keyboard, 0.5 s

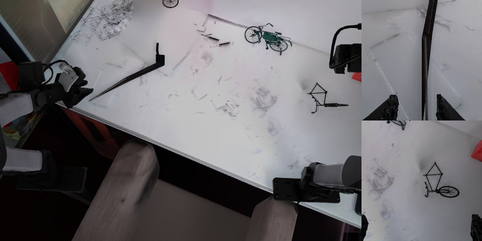R 438 661 444, 1 88 47, 100 0 -2, 94. L -321 895 506, 64 59 50, 61 2 -80, 37. Camera 973, 0 92 39, 100 1 0

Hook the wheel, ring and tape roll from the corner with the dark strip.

L> d14 f47 k2 e1 l1 x1
